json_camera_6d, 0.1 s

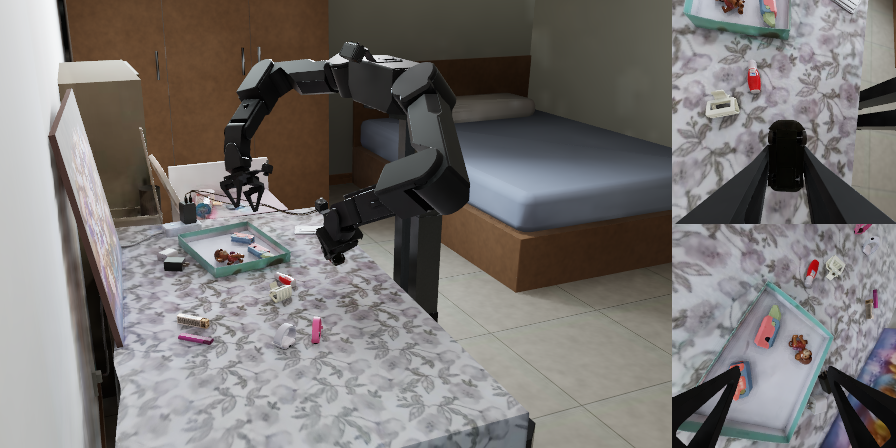R -265 -53 2071, 18 96 -20, -42 -10 -90, 99. L -8 74 1775, -19 60 78, 84 -31 45, 34. Base. Camera 803, 0 -94 -34
{"right": {"position": [-0.265, -0.053, 2.071], "rotation": [0.888, -0.248, -0.387, -0.422, -0.104, -0.901], "gripper": 0.099}, "left": {"position": [-0.008, 0.074, 1.775], "rotation": [-0.506, -0.741, 0.441, 0.840, -0.308, 0.446], "gripper": 0.034}, "base": [0.000, 0.000, 0.000]}

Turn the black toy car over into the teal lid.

{"right": {"position": [-0.251, -0.052, 2.052], "rotation": [0.864, -0.349, -0.362, -0.452, -0.222, -0.864], "gripper": 0.100}, "left": {"position": [-0.026, 0.058, 1.778], "rotation": [-0.534, -0.795, 0.287, 0.809, -0.382, 0.448], "gripper": 0.000}, "base": [0.000, 0.000, 0.000]}
